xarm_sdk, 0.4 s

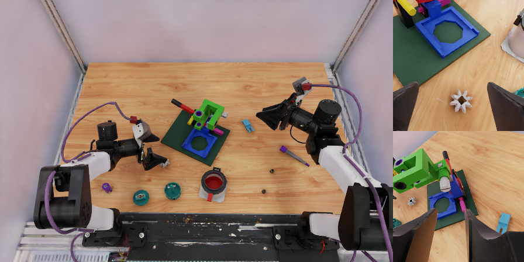R 342 -172 225, 62 78 -10, 71 -61 -36, 37. L 277 170 95, 34 -90 -28, -92 -38 8, 87. Camera -172 22 954, 52 2 -86, 1 -100 -2
right.set_servo_cartesian([342.3, -172.4, 224.5, -105.0, -68.0, -24.6])
right.set_gripper_position(359)
left.set_servo_cartesian([276.6, 170.2, 95.1, 164.7, -73.1, -53.2])
left.set_gripper_position(838)

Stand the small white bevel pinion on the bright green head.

right.set_servo_cartesian([321.9, -183.7, 213.7, -113.1, -64.3, -16.6])
right.set_gripper_position(370)
left.set_servo_cartesian([258.8, 161.5, 56.6, 179.2, -74.7, -73.6])
left.set_gripper_position(847)
